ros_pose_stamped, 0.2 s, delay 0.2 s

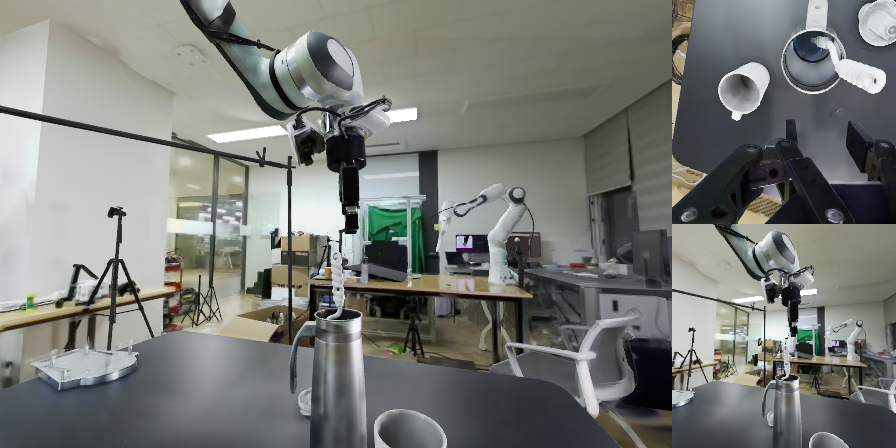R 549 -146 384, -8 -11 -99, 90 42 -12, 38. Camera 94 -330 352, 90 42 7, 43 -90 0
pose: {position: {x: 0.5488, y: -0.1464, z: 0.3842}, orientation: {x: -0.533, y: -0.843, z: 0.067, w: 0.005}}
gripper: {position: 0.0383}

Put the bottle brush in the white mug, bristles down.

pose: {position: {x: 0.5969, y: -0.0873, z: 0.3806}, orientation: {x: -0.645, y: -0.756, z: 0.109, w: 0.013}}
